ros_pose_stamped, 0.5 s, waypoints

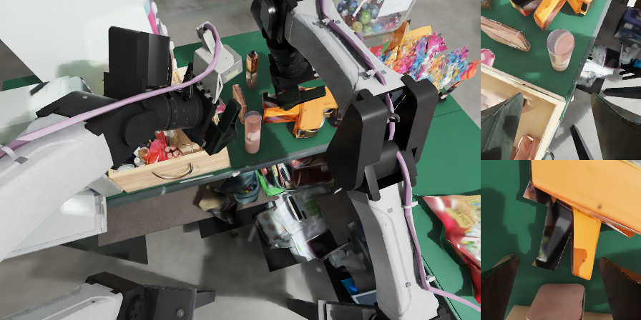R 490 -44 91, 27 -33 -91, -96 -20 -21, 87. L 331 86 169, 54 -60 -59, -73 -68 2, 72. Camera 51 17 571, 45 6 -89, 8 -100 -3
right_pose: {position: {x: 0.4895, y: -0.0437, z: 0.0907}, orientation: {x: 0.746, y: -0.630, z: 0.214, w: 0.038}}
right_gripper: {position: 0.0870}
left_pose: {position: {x: 0.3308, y: 0.0863, z: 0.1687}, orientation: {x: 0.818, y: -0.354, z: 0.413, w: 0.190}}
left_gripper: {position: 0.0720}

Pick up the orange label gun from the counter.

right_pose: {position: {x: 0.4858, y: -0.0437, z: 0.0499}, orientation: {x: 0.756, y: -0.623, z: 0.192, w: 0.066}}
left_pose: {position: {x: 0.3308, y: 0.0864, z: 0.1685}, orientation: {x: 0.818, y: -0.353, z: 0.413, w: 0.189}}
left_gripper: {position: 0.0717}
